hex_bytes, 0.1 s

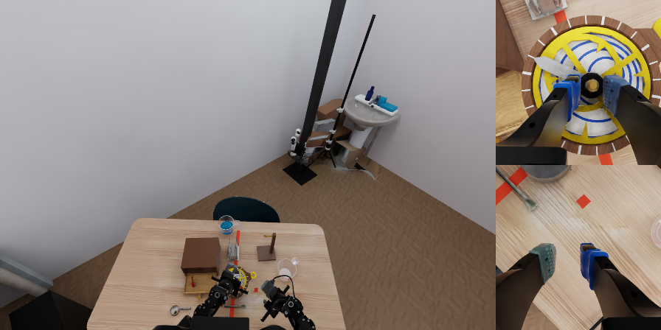R 93 1058 247, -35 87 36, 70 -2 71, 24. L -58 1071 328, 20 82 54, 93 1 -36, 21. Camera 1204, 0 71 71, 100 -1 0

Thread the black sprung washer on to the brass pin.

800800800800800800BE8802805801800800800FFF
